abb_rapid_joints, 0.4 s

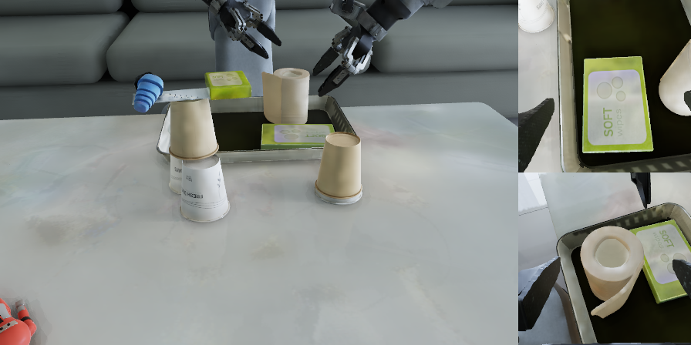R joints -69 39 -28 119 14 -19 -7, 190 50 148, 25 72 -64, 94 -33 0, 91. L joints 26 -29 47 -96 -21 2 42, 309 118 116, -4 -64 -76, -100 5 0, 99. Camera 1055 -10 383, -86 3 -51, 4 100 -1
T_ROB_R: MoveAbsJ [-68.9,39.3,-28.4,119.0,13.8,-19.3,-7.4], vmax, fine, tool0;
T_ROB_R: g_MoveTo 91.1;
T_ROB_L: MoveAbsJ [26.5,-29.1,47.2,-95.9,-21.4,1.8,42.3], vmax, fine, tool0;
T_ROB_L: g_MoveTo 99.3;

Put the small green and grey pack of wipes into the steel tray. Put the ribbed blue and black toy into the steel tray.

T_ROB_R: MoveAbsJ [-69.3,39.0,-26.8,119.9,16.1,-20.9,-6.6], vmax, fine, tool0;
T_ROB_R: g_MoveTo 92.3;
T_ROB_L: MoveAbsJ [27.2,-29.5,45.6,-96.1,-21.3,3.0,42.9], vmax, fine, tool0;
T_ROB_L: g_MoveTo 100.4;
